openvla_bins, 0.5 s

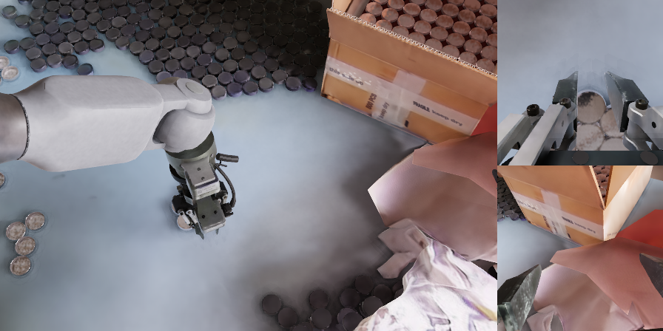R 400 5 778, -10 -43 90, 99 -12 6, 88. L -72 123 979, 9 66 75, -93 33 -18, 24. Camera 957, 0 -46 -89

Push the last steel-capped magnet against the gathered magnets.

128 128 128 128 128 128 255 121 92 93 127 128 129 254
